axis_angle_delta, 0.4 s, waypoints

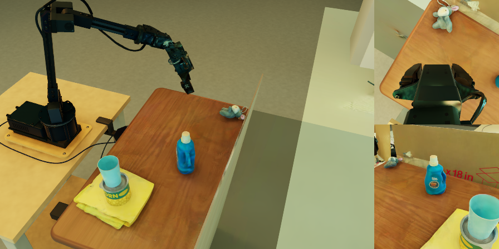R 308 215 127, 33 20 -92, 51 -86 0, 51. Camera 600 -584 730, -26 70 -67, 94 35 0

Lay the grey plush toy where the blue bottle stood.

position: -4.5 -1.5 1.3; rotation: -0.12 -0.87 0.48 1.1; gripper: 5.2
